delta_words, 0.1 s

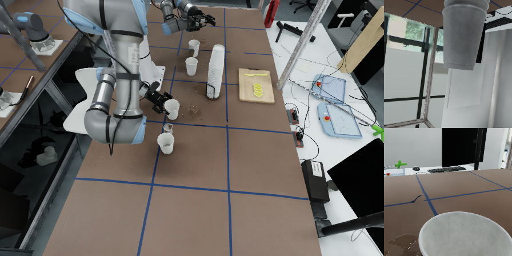R -102 918 770, 83 38 -42, -45 0 -89, 81. L 101 568 1082, 49 -3 -87, 86 13 49, 88. Camera 1010, 2 82 57, 100 -2 0

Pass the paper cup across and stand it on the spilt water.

R right 4 down 8 away 4 open 1 L right 0 tipaway 0 close 1
